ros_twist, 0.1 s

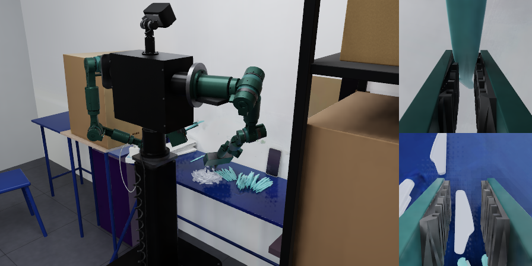R 466 71 24, 39 58 -72, 83 -56 0, 18. L 383 136 289, 64 -69 34, 10 -36 -93, 10. Camera -1037 -1085 920, 72 60 -34, 64 -77 0

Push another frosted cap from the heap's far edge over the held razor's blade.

right_twist: {linear: {x: 0.000, y: 0.000, z: 0.000}, angular: {x: 0.00, y: 0.00, z: 0.00}}
right_gripper: {position: 0.018}
left_twist: {linear: {x: 0.000, y: 0.000, z: 0.000}, angular: {x: 0.00, y: 0.00, z: 0.00}}
left_gripper: {position: 0.000}
